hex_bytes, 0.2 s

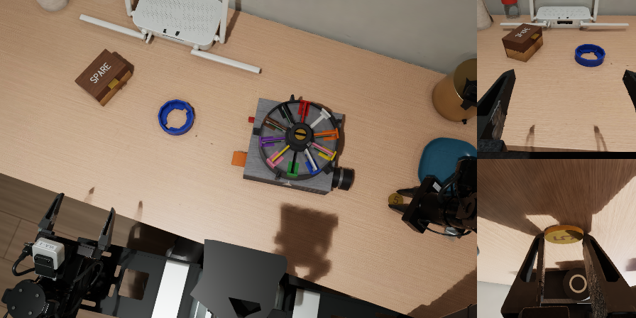R 346 916 117, -39 88 26, -56 0 -83, 31. L -279 774 86, 26 8 96, 96 2 -26, 94. Camera 929, 0 98 22, 100 0 0

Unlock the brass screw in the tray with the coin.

75281A74C81285376CCA9800800800800800800000
